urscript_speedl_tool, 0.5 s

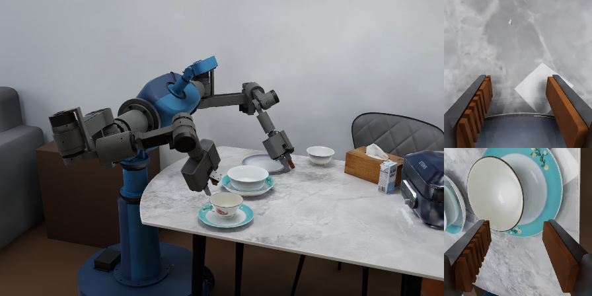R -34 646 1406, 25 87 43, -45 49 -74, 36. L 284 776 1891, 47 83 -30, -53 -1 -85, 36. Base. Head 0 67. Camera 796, 0 34 94, 100 0 0

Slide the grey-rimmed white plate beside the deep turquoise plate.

speedl(in_tool([0.000, 0.000, 0.000, 0.00, 0.00, 0.00]), a=5) # right
rq_move(122) # right
speedl(in_tool([0.017, -0.003, -0.043, 0.00, 0.00, 0.00]), a=5) # left
rq_move(120) # left
set_base([0.000, 0.000, -0.002])
set_head([0.00, 0.01])
